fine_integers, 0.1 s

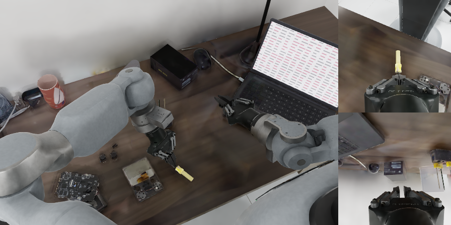R 460 -134 141, 89 14 -42, -16 99 0, 11. L 355 59 45, -41 -21 -89, -45 89 0, 2. Camera 5 233 971, 48 -22 -85, -41 -91 0
46001,-13425,14130,-1628,20035,998,1089,35467,5857,4497,6185,-25980,1531,249

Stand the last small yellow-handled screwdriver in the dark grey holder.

45994,-13431,14106,-1625,20030,1006,1200,36708,5474,5906,6007,-26967,1978,0
